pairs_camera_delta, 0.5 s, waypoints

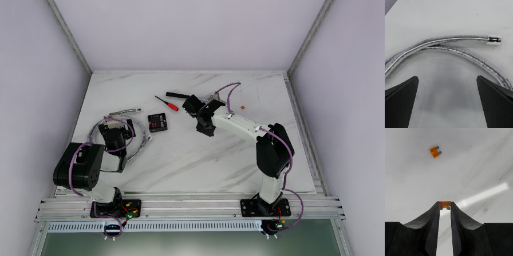R 64 15 971, 17 6 98, 89 43 -18, 16. L -343 -8 1022, -27 -71 65, 96 -19 19, 84. Camera 945, 1 -50 -86

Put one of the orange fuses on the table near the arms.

R: position x=-71 y=+21 z=-9 rotation rx=-0.4 ry=-2.8 rz=-6.4 grip=-16 | L: position x=+0 y=+0 z=+0
